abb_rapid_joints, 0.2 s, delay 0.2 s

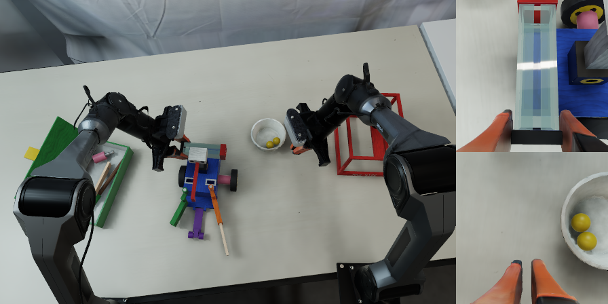R joints 2 112 -70 30 64 -109, 326 -186 80, -11 43 -90, 99 11 -7, 0. L joints -3 123 -84 -42 65 114, 367 93 73, -12 -56 -82, -98 22 -1, 31. Camera 9 -5 867, 39 -1 -92, -12 -99 -4
T_ROB_R: MoveAbsJ [2.0,111.7,-70.0,30.1,64.3,-109.3], vmax, fine, tool0;
T_ROB_R: g_MoveTo 0.0;
T_ROB_L: MoveAbsJ [-3.1,123.0,-84.1,-41.9,65.0,114.0], vmax, fine, tool0;
T_ROB_L: g_MoveTo 31.0;

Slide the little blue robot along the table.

T_ROB_L: MoveAbsJ [-2.6,122.8,-84.3,-40.5,65.8,113.4], vmax, fine, tool0;
T_ROB_L: g_MoveTo 0.0;
